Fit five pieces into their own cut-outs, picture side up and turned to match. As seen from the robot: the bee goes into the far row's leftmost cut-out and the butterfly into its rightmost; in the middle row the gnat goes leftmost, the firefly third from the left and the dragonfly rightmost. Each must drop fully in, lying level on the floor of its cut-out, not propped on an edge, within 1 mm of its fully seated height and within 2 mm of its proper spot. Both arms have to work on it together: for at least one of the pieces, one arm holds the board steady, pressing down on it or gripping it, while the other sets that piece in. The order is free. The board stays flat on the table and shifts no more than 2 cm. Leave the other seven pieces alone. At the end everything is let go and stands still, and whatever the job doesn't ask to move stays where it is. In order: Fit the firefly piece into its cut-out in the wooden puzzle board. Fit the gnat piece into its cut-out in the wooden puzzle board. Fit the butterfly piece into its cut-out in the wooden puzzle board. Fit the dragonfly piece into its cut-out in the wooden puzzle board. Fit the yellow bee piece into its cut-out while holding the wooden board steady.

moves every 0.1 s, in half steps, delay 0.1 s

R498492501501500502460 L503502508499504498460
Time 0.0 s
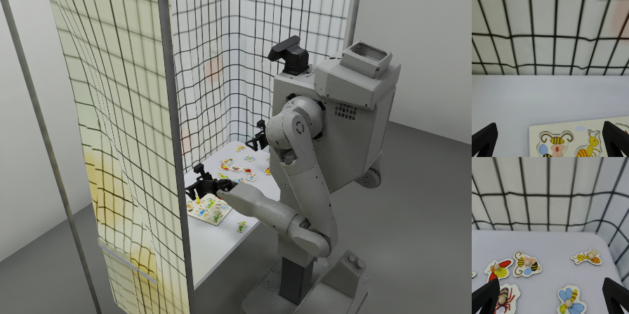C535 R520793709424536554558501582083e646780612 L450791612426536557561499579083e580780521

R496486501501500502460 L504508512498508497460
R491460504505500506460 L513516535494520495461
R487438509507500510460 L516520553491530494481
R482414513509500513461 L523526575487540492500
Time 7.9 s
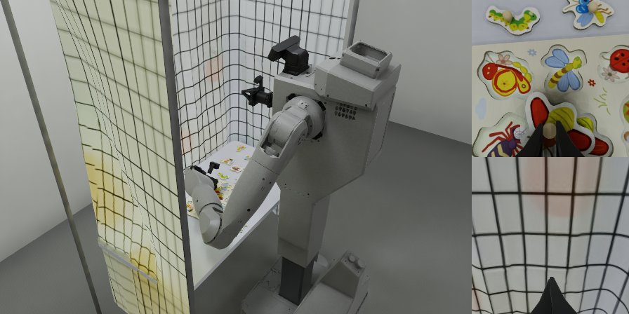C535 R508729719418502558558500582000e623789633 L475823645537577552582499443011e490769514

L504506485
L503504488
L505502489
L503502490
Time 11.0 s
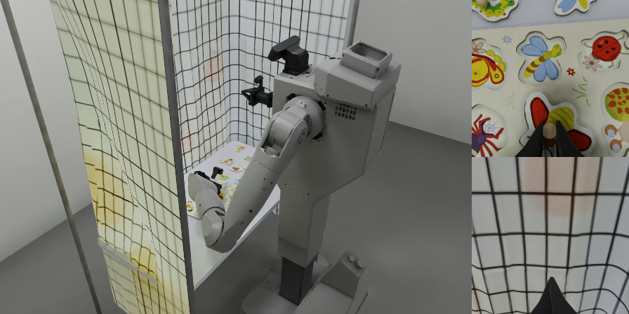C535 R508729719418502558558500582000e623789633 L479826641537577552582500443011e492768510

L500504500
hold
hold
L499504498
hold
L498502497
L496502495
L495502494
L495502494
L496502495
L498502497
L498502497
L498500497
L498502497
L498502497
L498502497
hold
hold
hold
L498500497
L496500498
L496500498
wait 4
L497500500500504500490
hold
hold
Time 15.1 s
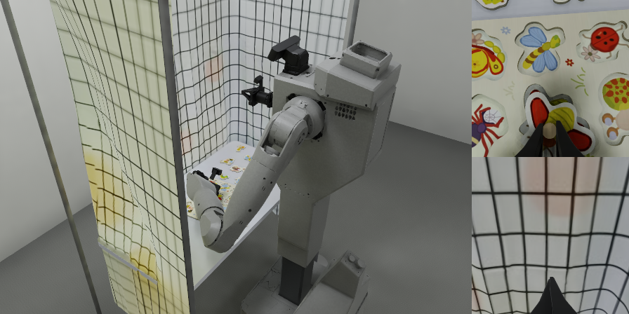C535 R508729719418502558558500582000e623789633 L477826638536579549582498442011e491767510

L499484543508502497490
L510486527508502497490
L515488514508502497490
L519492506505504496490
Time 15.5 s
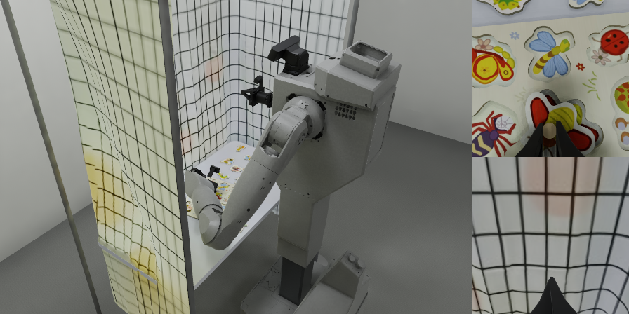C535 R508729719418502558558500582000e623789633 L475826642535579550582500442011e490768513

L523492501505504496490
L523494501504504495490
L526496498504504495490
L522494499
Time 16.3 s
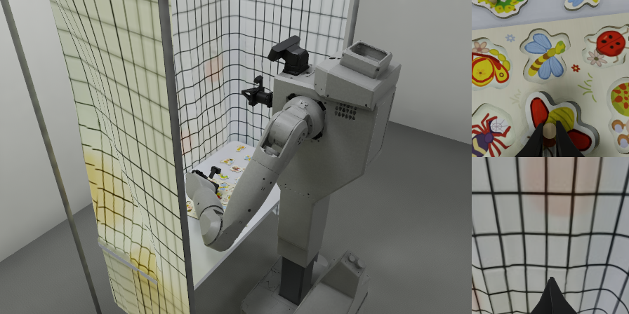C535 R508729719418502558558500582000e623789633 L476826641536578552581501442011e491768511

L515494504
L509494506
L500490507
L500490507
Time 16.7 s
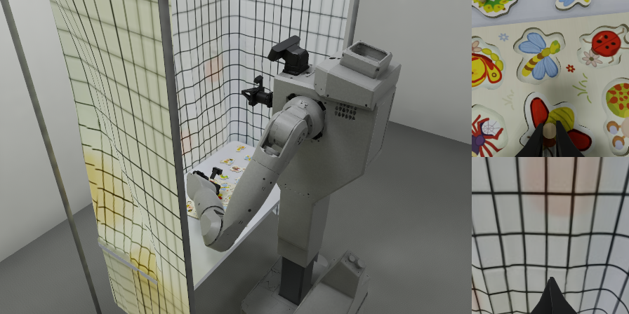C535 R508729719418502558558500582000e623789633 L478827641537578551581499441011e491768511

L496492505
L497496502
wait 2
L498498501500500500526
L498498501500500500526
L500500500500500500521
hold
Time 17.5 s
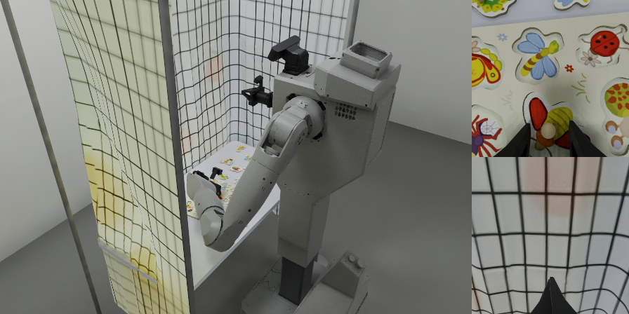C535 R508729719418502558558500582000e623789633 L478827641538578550581499441035e491768511

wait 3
L498492501
L500484500
L512468513501498502500
L525456524
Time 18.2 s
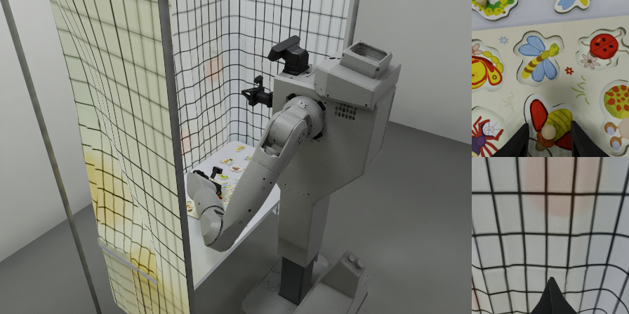C535 R508729719418502558558500582000e623789633 L480823642537578551581499442035e491769512

L547458545503496500500
L560464558
L583480576503496498500
L594492585503496498500
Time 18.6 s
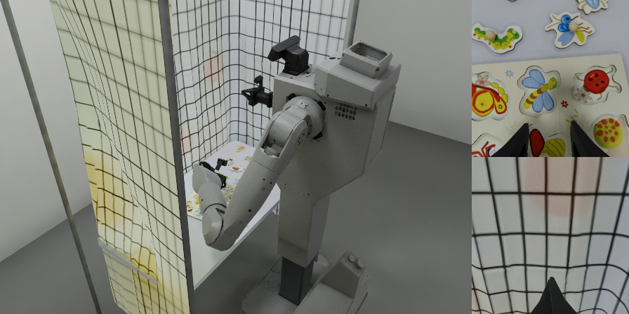C535 R508729719418502558558500582000e623789633 L488818650535578552583499444035e494771516

L583514580504496499500
L575528572503498498500
L557534558
L541540547
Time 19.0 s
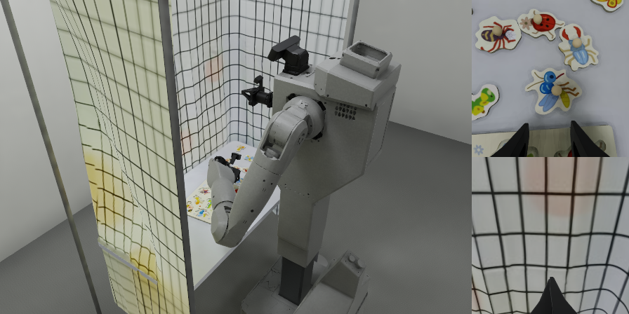C535 R508729719418502558558500582000e623789633 L503822664535576554584500446035e500778526

L529530533
L520524525e526516523
L512514516e521512515
L509510513
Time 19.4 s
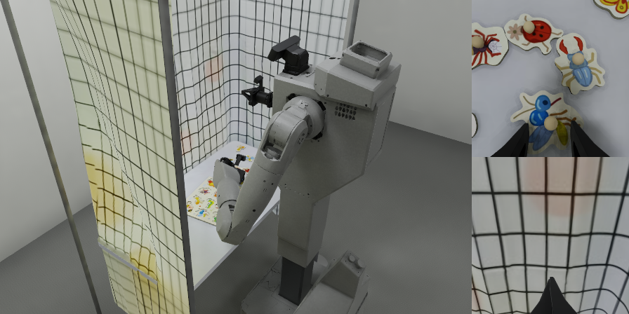C535 R508729719418502558558500582000e623789633 L506826669534577555585501447035e504781532

L509508506
L507506502
L507504502
L506502501
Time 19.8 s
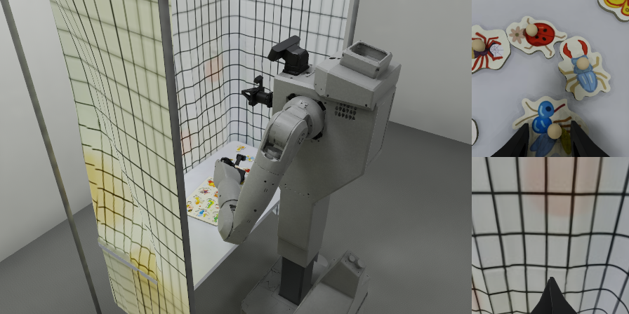C535 R508729719418502558558500582000e623789633 L507827670534577555585500447035e505782533

L506502501
L504504499
L506502501
L504502499
hold
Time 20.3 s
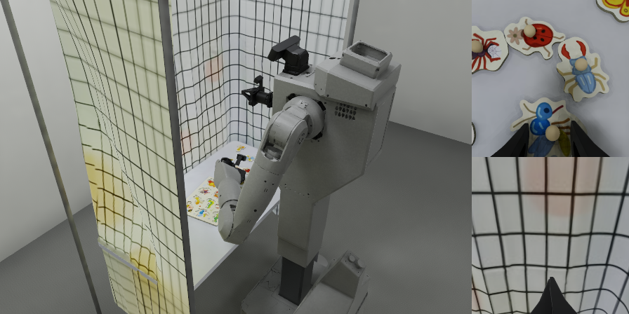C535 R508729719418502558558500582000e623789633 L507827670535576554585500447035e505782533

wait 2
L498504497
L495508494
L495508494
L496504495
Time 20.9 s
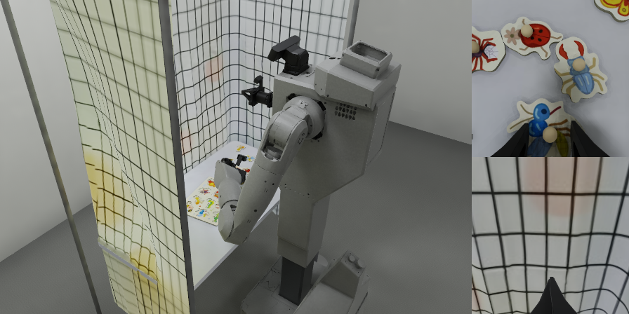C535 R508729719418502558558500582000e623789633 L508828670535576554584500446035e506782533

hold
hold
hold
L497500500501498502465
L497500500501498502465
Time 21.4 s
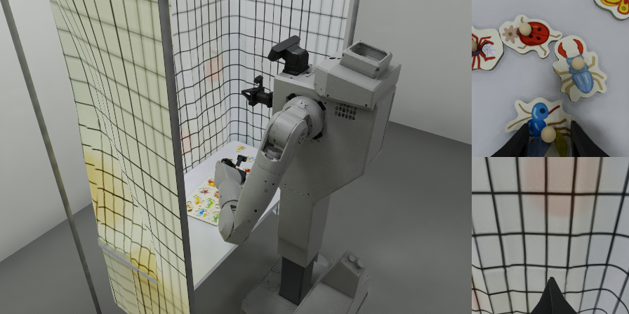C535 R508729719418502558558500582000e623789633 L508828670534576555585500447016e506782533

L499502498500500500479
L499500498500500500490
L499500498500500500490
L499500498500500500490
L499492498
L499484498
L489466485500498500490
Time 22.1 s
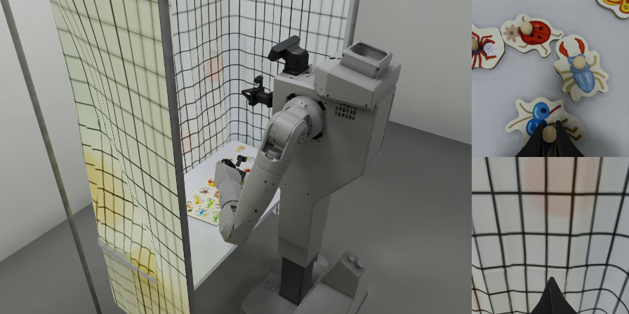C535 R508729719418502558558500582000e623789633 L508828669534576555585500447011e506781531

L480452473500496500490
L463452445500492500490
L453460425500490500490
L447476403499488498490
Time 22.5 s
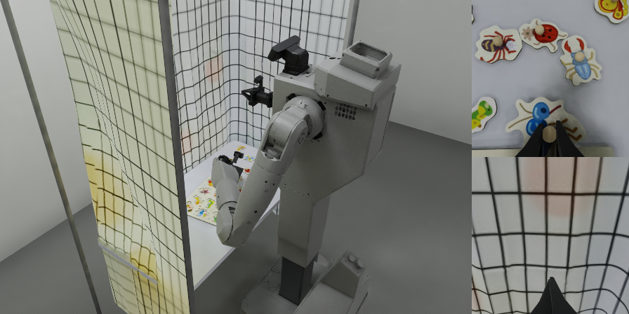C535 R508729719418502558558500582000e623789633 L501818662531576557587502451011e504778523

L444486392497488500490
L441494385497486500490
L438496382497488500490
L438504377499488498490
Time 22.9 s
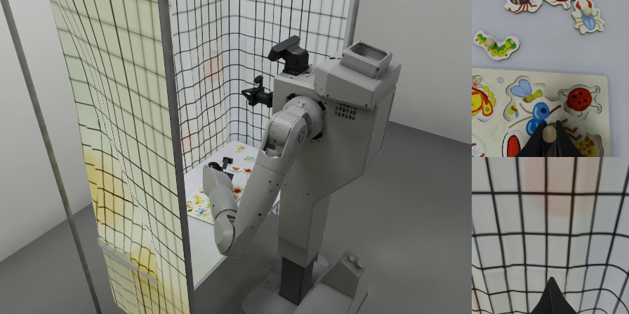C535 R508729719418502558558500582000e623789633 L486814638525576560592501460011e504770502

L437510375497488500490e520448399
L441522382497488500490e524450411
L452530389498488497490
L466536413498492497490
